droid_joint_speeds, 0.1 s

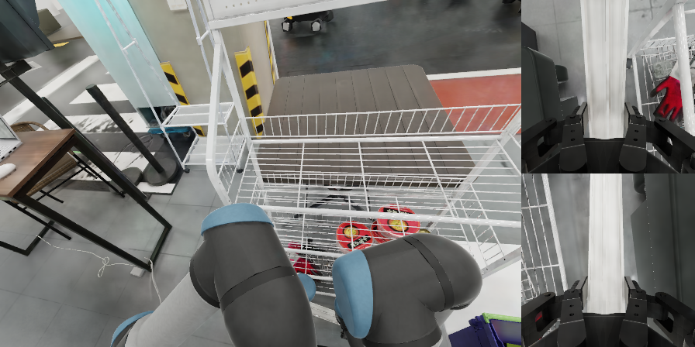R joints -156 -24 125 -189 -94 121, 319 -78 333, -1 -7 -100, -99 12 0, 40. L joints -237 -38 131 -173 -82 -141, 343 132 407, 2 22 -98, 99 -12 0, 39. Camera 183 32 1400, 60 26 -75, 18 -97 -19

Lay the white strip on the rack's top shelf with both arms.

[0.00, -0.14, 0.06, 0.08, -0.02, -0.02, 1.00, -0.01, -0.15, 0.04, 0.11, 0.00, -0.01, 1.00]
